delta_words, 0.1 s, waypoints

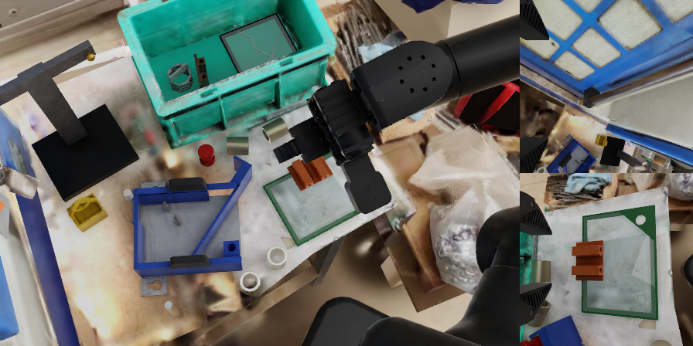R 76 936 403, -9 94 32, -89 7 -45, 60. L -174 492 -144, -45 82 36, 62 -1 79, 108. Camera 1032, 0 94 35, 100 0 0

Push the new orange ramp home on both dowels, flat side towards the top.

R right 14 down 19 near 20 tipaway 1 ccw 1 tipleft 2 open 1
